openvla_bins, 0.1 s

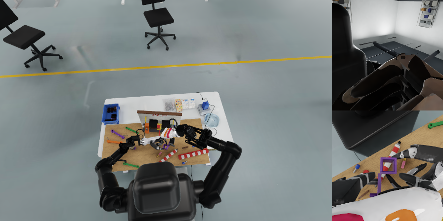R 0 231 1050, -8 80 60, -91 -31 28, 38, tips -25 115 190, -27 172 197, -32 130 140, -50 131 137, -69 135 136. L -8 263 1086, 76 50 -41, 65 -62 45, 32, tips 26 121 190, 26 173 196, 33 132 138, 50 134 137, 68 137 134. Camera 1314, 0 -49 -87

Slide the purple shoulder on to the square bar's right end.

128 131 131 126 128 128 113 128 128 128 128 128 128 128 128 128 128 128 128 128 128 128 128 128 128 128 128 128 0 128 128 128 128 128 128 128 128 128 128 128 128 128 128 128
